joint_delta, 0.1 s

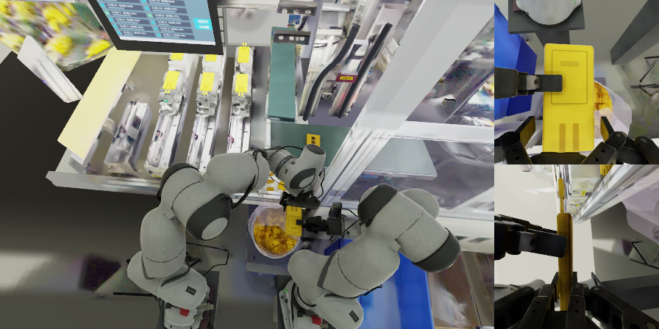R joints -47 16 1 -151 48 88 -76, 265 -218 169, 8 99 -12, -9 -11 -99, 18. L joints -20 21 -31 -113 -1 117 133, 318 -200 166, -31 6 -95, 9 100 3, 88. Camera -86 3 1206, 52 2 -85, 6 -100 2

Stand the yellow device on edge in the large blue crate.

R499504499504500496505482 L505489499518494473502500
